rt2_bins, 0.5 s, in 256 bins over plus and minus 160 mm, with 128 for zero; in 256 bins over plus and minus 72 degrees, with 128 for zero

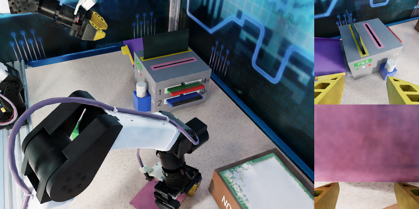R 374 -245 14, 12 -29 -95, 89 45 -3, 65. L 330 264 261, 84 -34 -43, -38 -93 0, 49. Camera 160 -514 658, 32 67 -67, 91 -41 3

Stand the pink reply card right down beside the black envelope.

0 118 153 128 128 128 144 76 128 128 128 128 128 128 117
